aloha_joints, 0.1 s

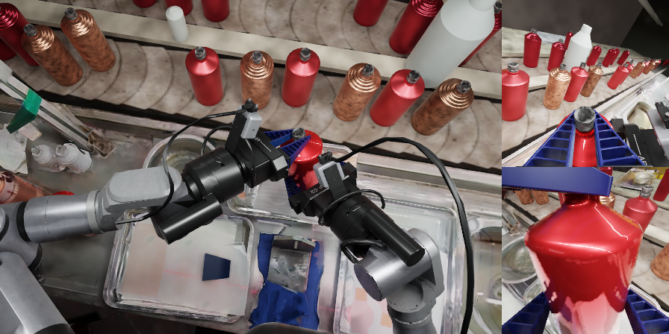R joints -20 -19 14 -131 -32 74 -93, 428 -22 214, 65 59 -48, 67 -74 -1, 81. L joints -51 67 -53 -128 8 27 1, 457 -4 317, 67 -72 -19, -62 -68 39, 24. Camera 179 43 981, 29 5 -96, 18 -98 0
[-0.895, 1.162, -0.919, -2.230, 0.140, 0.465, 0.016, 0.23, -0.344, -0.326, 0.252, -2.291, -0.555, 1.285, -1.627, 0.78]

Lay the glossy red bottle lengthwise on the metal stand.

[-0.835, 1.175, -0.882, -2.188, 0.202, 0.353, -0.065, 0.09, -0.498, -0.356, 0.279, -2.304, -0.561, 1.544, -1.491, 0.63]
